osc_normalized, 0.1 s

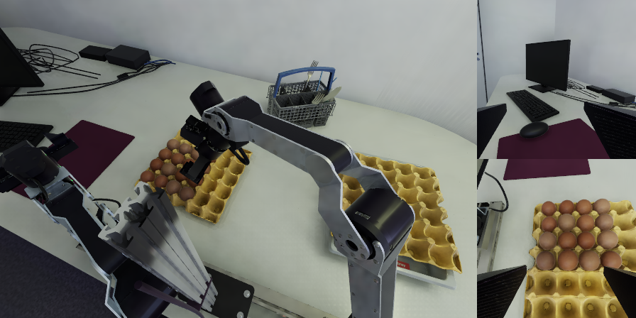R 233 159 164, 4 52 -86, 100 -6 1, 86. L 89 539 225, 34 94 -2, 94 -34 2, 88. Camera -61 -66 627, 58 22 -79, 35 -94 0

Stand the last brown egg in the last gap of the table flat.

[0.000, 0.000, 0.003, 0.000, 0.000, 0.000, -1.00, 0.000, 0.000, 0.000, 0.000, 0.000, 0.000, -1.00]
